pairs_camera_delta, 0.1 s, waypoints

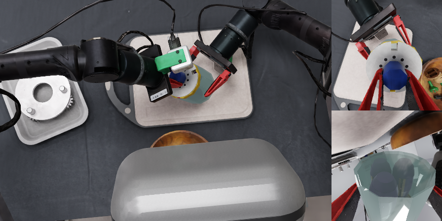R 66 -71 960, -63 77 7, 67 59 -45, 86. L 20 -71 896, 59 6 81, 25 94 -25, 28. Camera 1038, 0 -17 -99

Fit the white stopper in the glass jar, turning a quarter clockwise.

R: position x=-1 y=-1 z=+0 rotation rx=-0.1 ry=-0.4 rz=-0.1 grip=-26 | L: position x=+1 y=+1 z=+0 rotation rx=+11.4 ry=+2.6 rz=+20.9 grip=-28
